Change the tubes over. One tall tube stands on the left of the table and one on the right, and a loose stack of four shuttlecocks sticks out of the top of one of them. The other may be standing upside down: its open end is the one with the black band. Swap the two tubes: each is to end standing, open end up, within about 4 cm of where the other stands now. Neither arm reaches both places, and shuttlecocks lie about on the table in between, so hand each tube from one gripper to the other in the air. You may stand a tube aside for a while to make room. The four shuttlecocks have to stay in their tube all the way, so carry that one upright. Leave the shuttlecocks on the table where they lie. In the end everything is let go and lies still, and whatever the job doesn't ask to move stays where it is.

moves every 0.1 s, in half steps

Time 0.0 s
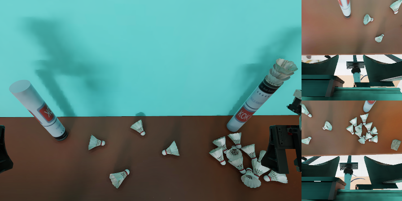C550 R588596286500588548600500500087 L410596283499588548600501500087

R506504509506502499500 L498504506506500502500
R511506516514504497500 L498506511512498500500
R521512530527508495500 L495512516525496502500
R531510534538512493500 L495510518536494504500
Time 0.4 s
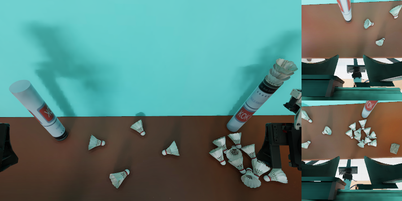C550 R589599292502583556600498499087 L409599288497583555600503500087

R538510533543514492500 L498510515543492503500
R539514532542516493500 L496512514542490501500
R539518532541516495500 L495518516540490500500
R538520533539518494500 L493522519539490498500
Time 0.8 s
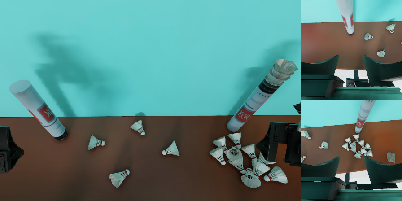C550 R596602300510564576599494491087 L408601294493565576600506504087

R537520535539518494500 L491524518539490498500
R540520535541518495500 L491524518539490498500
R542522534540518497500 L492524516539490498500
R541522533540518497500 L491524518539488498500
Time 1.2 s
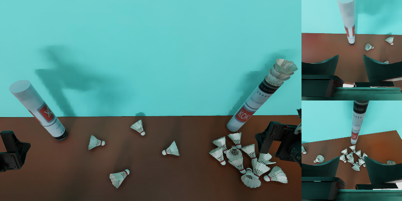C550 R602605309519540589598493482087 L407605300489543590599506509087

R540524535540518497500 L489526517539488498500
R541524533540518497500 L490528520539488498500
R544526535537518497500 L490530520536488499500
R546534539536518499500 L489532521536488499500
